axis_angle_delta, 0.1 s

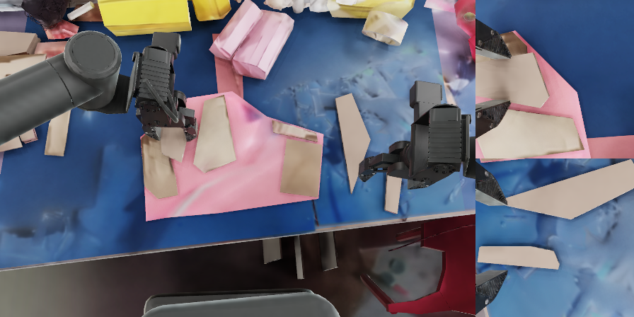R 354 -319 40, 0 0 -100, -17 -99 0, 86. L 452 124 39, 0 0 -100, -4 -100 0, 57. Camera 149 1 854, 29 -1 -96, 0 -100 1

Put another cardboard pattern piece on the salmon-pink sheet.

right position: -0.1 -0.9 -0.2; rotation: 0.10 0.08 -0.99 1.0; gripper: 8.6
left position: 0.6 -0.6 -0.1; rotation: 0.12 0.67 0.73 0.4; gripper: 4.7
